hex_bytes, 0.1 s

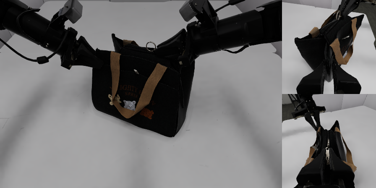R 49 240 382, -82 47 33, 37 1 93, 8. L -109 278 394, 75 65 12, 18 -3 -98, 13. Camera 443, 0 71 71, 100 0 0

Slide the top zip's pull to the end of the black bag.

7ED8007D88037EC800FFF800800800800800800FFF
